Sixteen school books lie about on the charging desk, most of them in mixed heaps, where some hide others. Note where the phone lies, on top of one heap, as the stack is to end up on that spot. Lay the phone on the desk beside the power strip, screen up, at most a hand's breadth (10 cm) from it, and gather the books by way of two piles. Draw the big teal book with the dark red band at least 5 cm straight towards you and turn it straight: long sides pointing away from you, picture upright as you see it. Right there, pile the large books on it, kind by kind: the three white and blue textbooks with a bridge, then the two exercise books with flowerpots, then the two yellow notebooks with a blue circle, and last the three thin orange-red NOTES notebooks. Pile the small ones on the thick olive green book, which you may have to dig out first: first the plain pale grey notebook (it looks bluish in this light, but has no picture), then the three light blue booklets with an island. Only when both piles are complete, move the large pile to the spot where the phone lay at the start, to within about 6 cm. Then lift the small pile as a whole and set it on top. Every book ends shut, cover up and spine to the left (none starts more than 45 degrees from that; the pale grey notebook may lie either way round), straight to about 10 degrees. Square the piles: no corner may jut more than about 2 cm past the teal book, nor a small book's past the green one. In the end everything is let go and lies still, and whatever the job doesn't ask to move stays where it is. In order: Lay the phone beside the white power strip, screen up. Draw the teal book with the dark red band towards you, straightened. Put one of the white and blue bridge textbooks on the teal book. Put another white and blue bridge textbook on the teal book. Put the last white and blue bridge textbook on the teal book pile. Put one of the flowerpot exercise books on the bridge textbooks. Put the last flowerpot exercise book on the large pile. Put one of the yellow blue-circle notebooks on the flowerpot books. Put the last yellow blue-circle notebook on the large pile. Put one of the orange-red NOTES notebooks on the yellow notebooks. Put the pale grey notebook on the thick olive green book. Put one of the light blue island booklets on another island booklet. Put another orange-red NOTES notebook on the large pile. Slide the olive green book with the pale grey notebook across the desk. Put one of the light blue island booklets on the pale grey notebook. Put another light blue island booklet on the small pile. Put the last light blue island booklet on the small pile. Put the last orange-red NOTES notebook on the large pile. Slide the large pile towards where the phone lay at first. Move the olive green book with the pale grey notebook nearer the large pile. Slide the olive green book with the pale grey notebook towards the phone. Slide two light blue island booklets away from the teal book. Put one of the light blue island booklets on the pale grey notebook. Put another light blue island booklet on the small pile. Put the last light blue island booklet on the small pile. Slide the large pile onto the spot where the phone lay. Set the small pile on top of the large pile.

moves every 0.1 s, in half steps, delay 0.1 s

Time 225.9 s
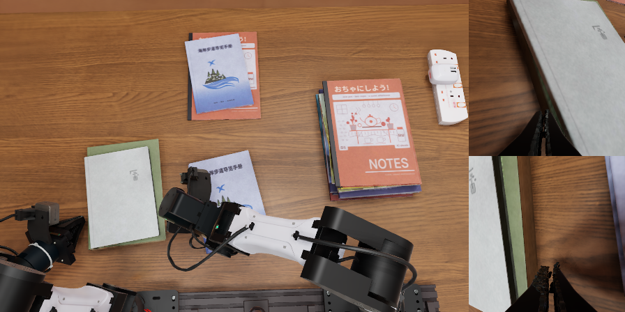C571 R467717293451582528587550505000 L416712289540560570591466477000

R493374503501496508500 L476390503507500517500
R488398504502496511500 L477424501507500517500
R490432503502496511500 L477460501507500517500
R498468499501496506500 L486482500506498512500
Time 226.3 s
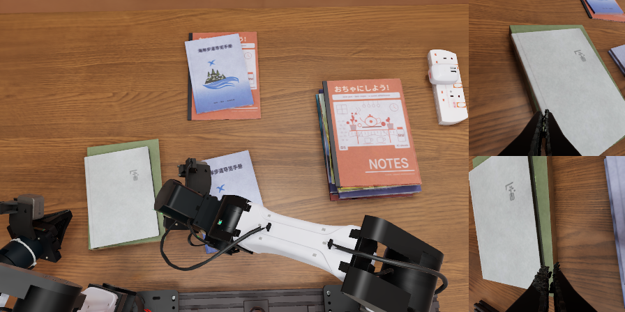C571 R466703293449581529585552506000 L414701290538560570592470476000

R504482498 L488486499504498508500
R504482498 L488486499504498508500
R502482497 L488486499504498508500
R501482498 L490486500504500508500
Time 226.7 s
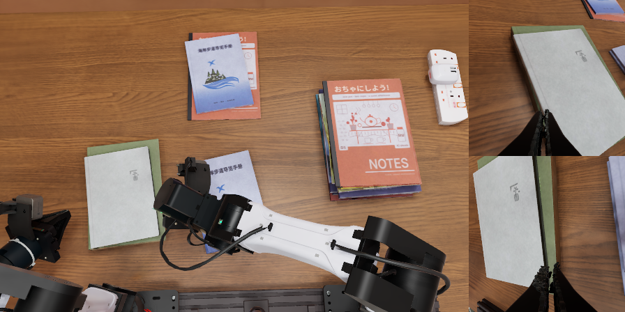C571 R466703293448581528585552506000 L413700289537561571593471477000

R501484498 L492490501504500508500
R500492500 L496494502
hold
hold
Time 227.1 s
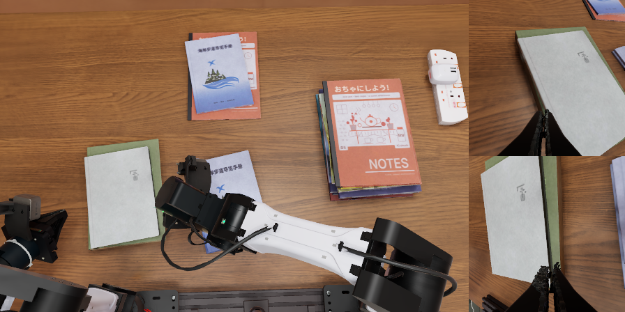C571 R466701293447580528584553507000 L412699290535561571593474476000

hold
hold
R518502503500500500540 L525502503500500500540
R534502507500502500540 L551504504498500499540
R555506509508500499524 L584506506499492492524
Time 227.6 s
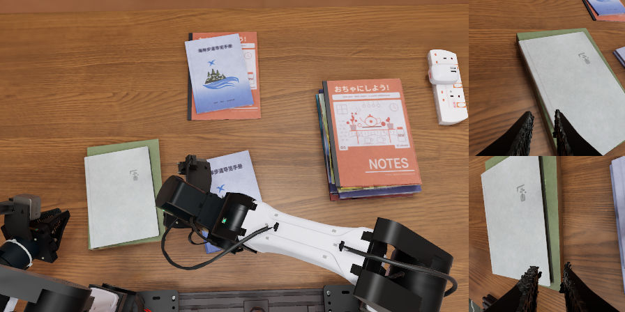C571 R469700294447580529584554507040 L415698290532561573595479476039

R566512510515498496500 L604510509498484486500
R567516508521496495500 L606510509495478479500
R567518513525498493500 L600510507494474474500
R562518512526498491500 L590514505491472467500
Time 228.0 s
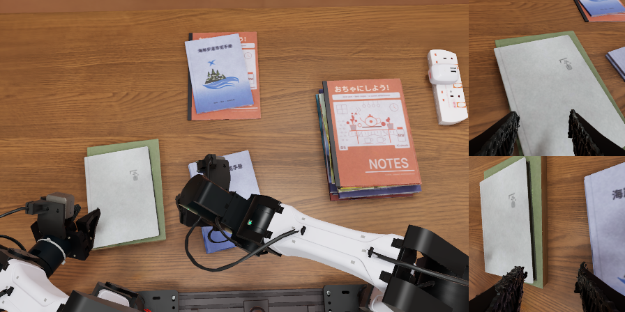C571 R477700295445577534583554512040 L429698292526560576597484479040

R560518513524500490500 L582516502490472466500
R554516514521500491500 L570522498487470466500
R551516514520500492500 L561526497485470470500
R548516512520500492500 L552530495482468470500
